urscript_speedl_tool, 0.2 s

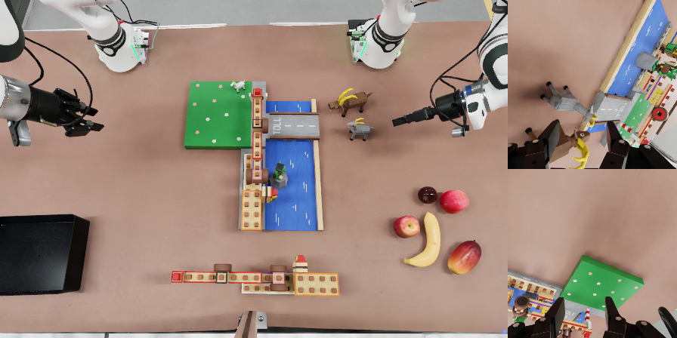R -440 720 397, 43 88 22, -47 0 88, 48. L 451 877 467, -74 67 3, -62 -66 -43, 57. Camera 1047, -2 94 33, 100 2 0

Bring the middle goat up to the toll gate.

speedl(in_tool([-0.001, 0.001, 0.006, 0.00, 0.00, 0.00]), a=5) # right
rq_move(118) # right
speedl(in_tool([0.009, -0.056, 0.020, -0.10, -0.07, -0.68]), a=5) # left
rq_move(96) # left
